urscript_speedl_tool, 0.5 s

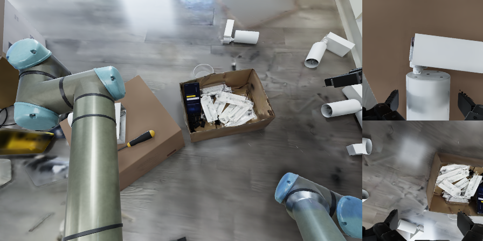R 427 452 309, -17 89 43, -95 -2 -32, 88. L -362 578 283, 0 100 0, 20 0 -98, 88. Camera 862, -7 92 39, 100 8 0

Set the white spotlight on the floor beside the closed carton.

speedl(in_tool([0.000, 0.000, 0.000, 0.00, 0.00, 0.00]), a=5) # right
rq_move(0) # right
speedl(in_tool([0.000, -0.001, 0.035, 0.00, 0.00, 0.00]), a=5) # left
rq_move(116) # left
